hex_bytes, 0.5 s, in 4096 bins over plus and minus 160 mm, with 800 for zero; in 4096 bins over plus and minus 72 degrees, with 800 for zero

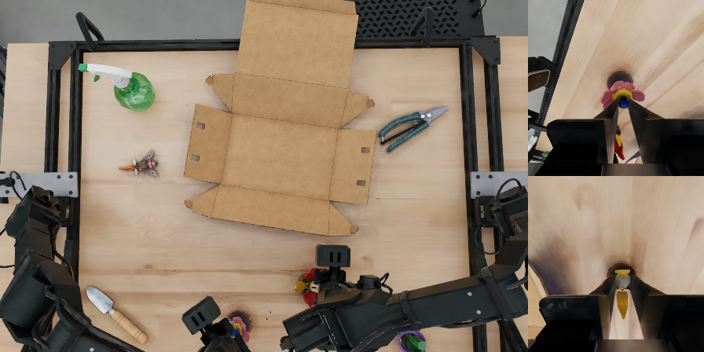R 98 798 -154, -10 100 0, -4 0 -100, 18. L -74 766 -233, 13 99 9, -59 0 81, 13. Camera 847, -2 100 9, 100 2 0

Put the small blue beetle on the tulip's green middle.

81B7FA6677FC7FD819FFF7FC804800800800800FFF
